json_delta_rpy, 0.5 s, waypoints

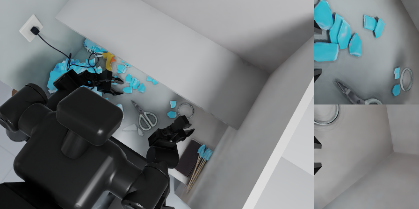R 329 -243 92, 63 -44 -64, -47 -87 14, 20. L 331 165 37, 38 -66 -65, -87 -50 -1, 48. Camera 54 -233 1431, 21 13 -97, 54 -84 0

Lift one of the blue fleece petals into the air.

{"right": {"position": {"x": 0.5, "y": 0.2, "z": -1.0}, "rotation": {"roll": -0.1, "pitch": -0.3, "yaw": 0.1}, "grip": 0.19}, "left": {"position": {"x": 14.5, "y": -26.0, "z": -22.2}, "rotation": {"roll": -0.3, "pitch": -0.2, "yaw": -0.1}}}
